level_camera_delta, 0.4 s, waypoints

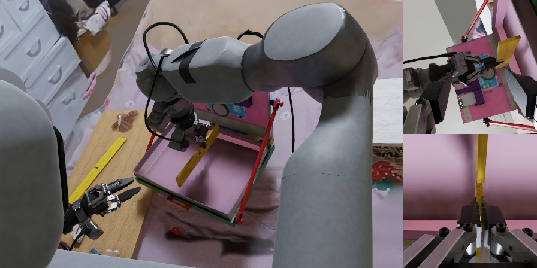R -143 672 554, 10 98 18, -85 -1 52, 6. L -304 605 406, 90 3 43, -12 98 18, 57. Camera 860, -16 74 66, 98 22 0

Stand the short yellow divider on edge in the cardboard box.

R498515497504499497494 L500500500500500500501
